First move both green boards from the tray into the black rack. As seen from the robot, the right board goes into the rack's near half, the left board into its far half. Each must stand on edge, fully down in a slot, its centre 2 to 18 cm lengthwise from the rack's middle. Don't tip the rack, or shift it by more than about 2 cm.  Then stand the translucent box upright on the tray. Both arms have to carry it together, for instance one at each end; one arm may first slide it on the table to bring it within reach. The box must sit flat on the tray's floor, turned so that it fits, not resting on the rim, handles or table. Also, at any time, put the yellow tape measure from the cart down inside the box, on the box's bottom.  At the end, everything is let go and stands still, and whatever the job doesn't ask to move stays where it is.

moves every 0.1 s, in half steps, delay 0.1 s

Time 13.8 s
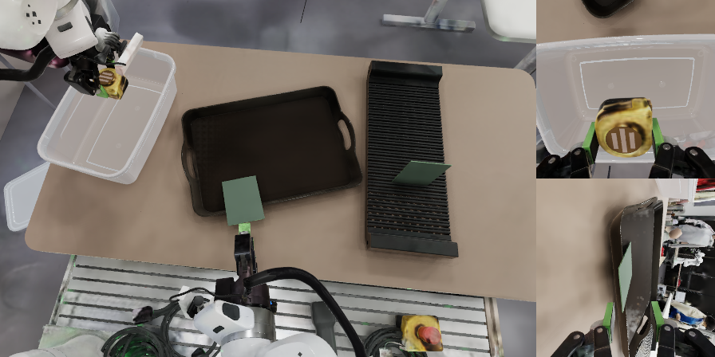C569 R487673289492542590492409542042e544600145 L413653366499600500475500403059e398558249

R502504500 L491496521500506498490
R508506499 L499494504
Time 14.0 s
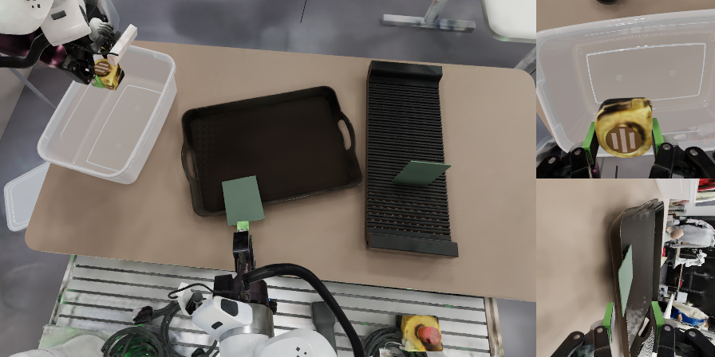C569 R486674289492542590492410542042e543600146 L411653371499600500471500404059e399560253

R506504501 L507496495
L505496495
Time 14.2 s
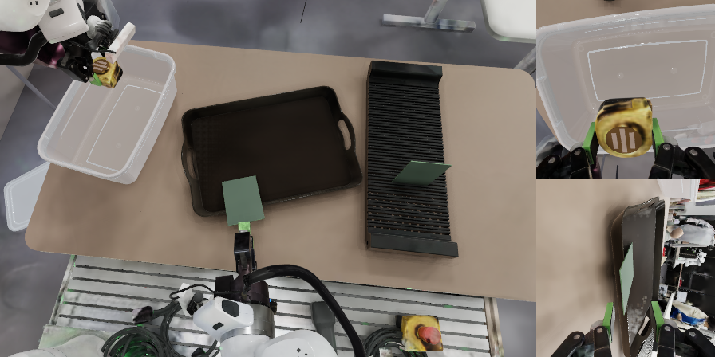C569 R487674289492543590492410542042e544600146 L411653371499600500471500404059e399560254

L502498498
hold
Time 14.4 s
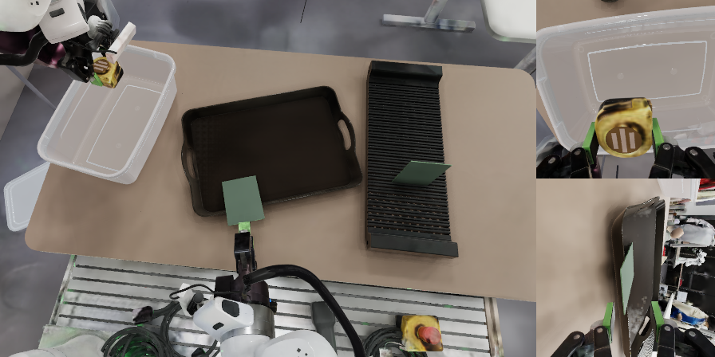C569 R487674289492543590492410542042e544600146 L411653371500600500471500404059e399560254

hold
hold
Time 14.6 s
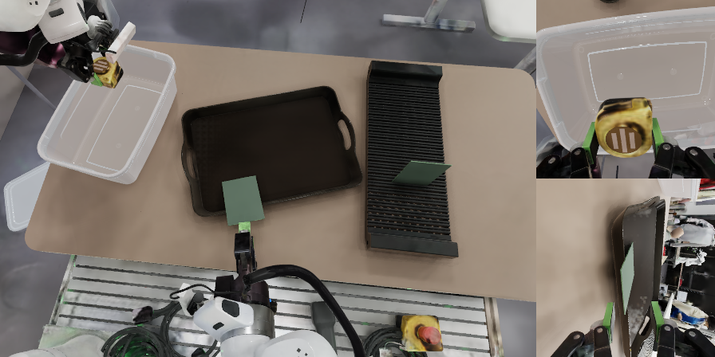C569 R487674289493543590492410542042e543600146 L411653371500600500471500404059e399560253

R500512516 L500520498
R500522530500498500500 L498540498
R497528545 L498576500
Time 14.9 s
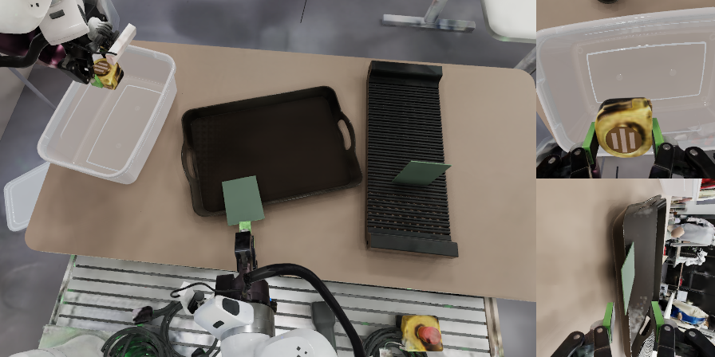C569 R487675291493543590492410542042e542601147 L411655370500600500471500404059e399560254

R496528547 L498598502500502500490
R493522539 L500612502
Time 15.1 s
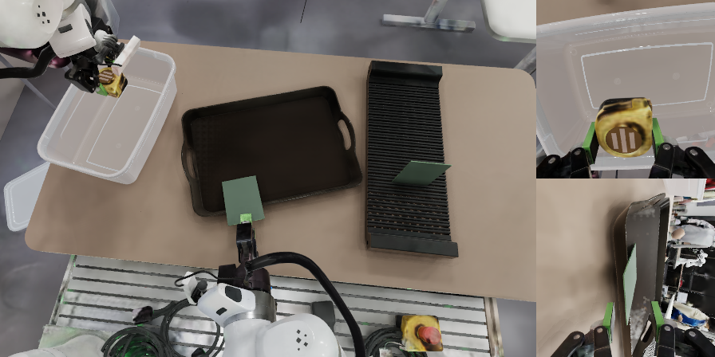C569 R487678296492543590491410542042e537604150 L410663370500600499471499404059e400561256

R492518535 L500610504
R497506521502500500460 L500582504
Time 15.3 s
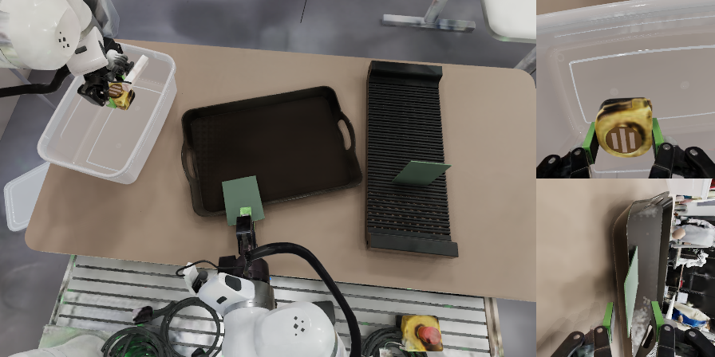C569 R487681299492543590491410542042e534607153 L410675370500600499470499404059e401563259

R499498506502500500460 L500560504
R497492494500498500460 L500534504
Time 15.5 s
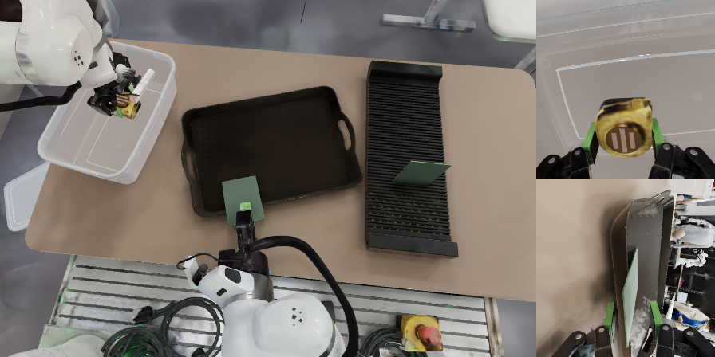C569 R486681302492543590491410542035e532608155 L410683370500600499470499404059e402565263

R501490496500500500470 L500528502
R504492500500500500479 L500516502500500500525
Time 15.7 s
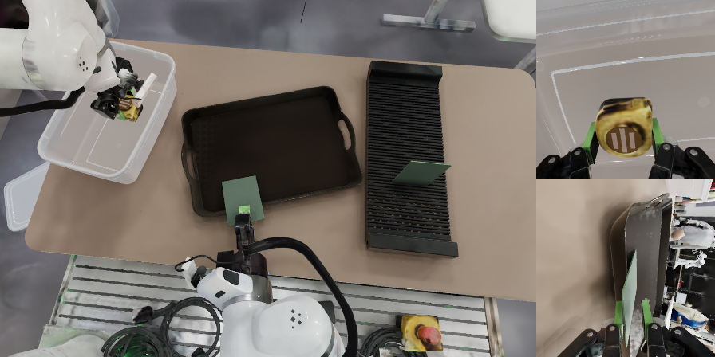C569 R486681301492542590491410542016e532608154 L410687370500600499470499404059e402566264

R502492500500500500488 L500506502500500500525
R500474498 L500502500500500500525
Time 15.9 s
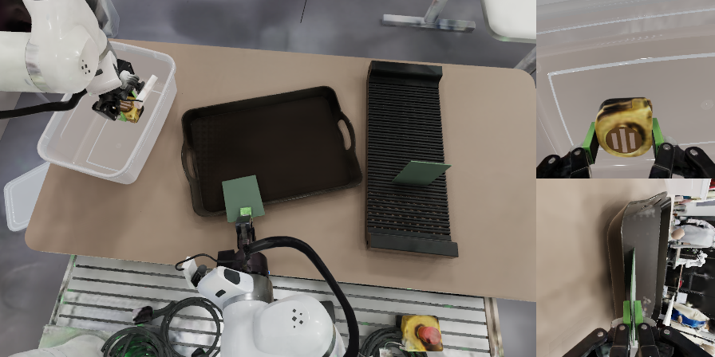C569 R486680301492542590491410542002e533607154 L410688370500600500470500404063e403566264

R502456498 L500502500500500500518
R515416504496500500500 L500478500500500500508
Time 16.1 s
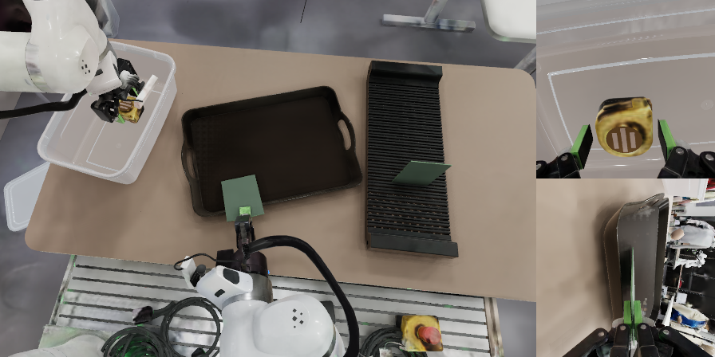C569 R486677301492542590492409542002e534605154 L410688370500600500470500404081e403566264

R526398511492502499500 L500454502
R563414537476506499498 L500408500
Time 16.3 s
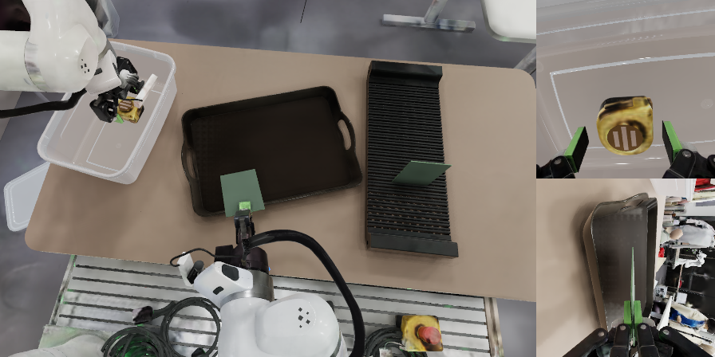C569 R487668302492543590492410543002e537597156 L411685370500600500470500404085e402566263

R592446557463508497498 L498382498
R614474573455508497498 L498364502
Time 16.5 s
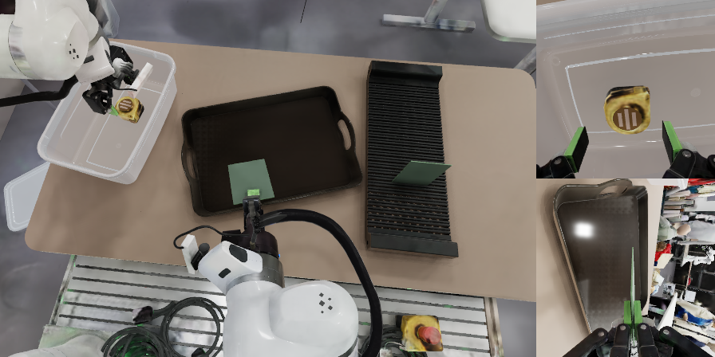C569 R494660307495552585493414551002e545582164 L411675371501600500470500405085e401564260

R610480575455508497498 L501364510
R605486568457508497498 L521404558498500500484
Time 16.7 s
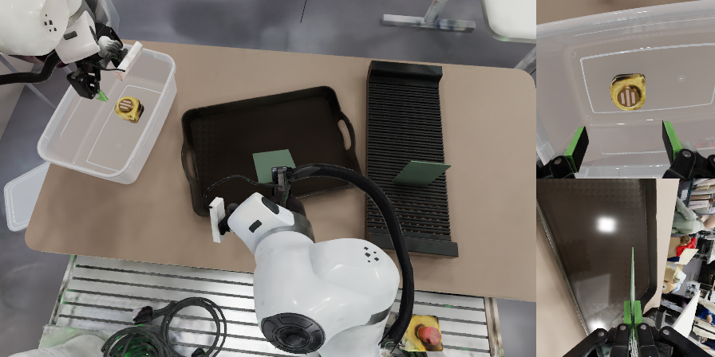C569 R507658315498565576495424565002e556566180 L411660371501600500470501405085e399561256

R603484566457510497498 L539440600498500500484
R605482568457510497498 L552486627498500500472
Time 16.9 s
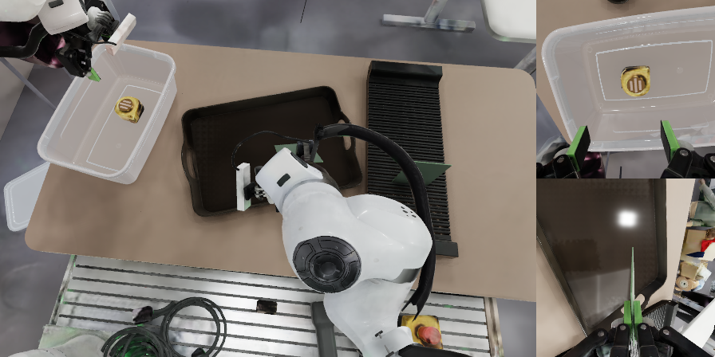C569 R518657323501576565497435576002e569557194 L413650377501600501470501405076e400563259

R603480566455508496498 L550496625498500502483
R601478568455508497498 L528512577498498500483
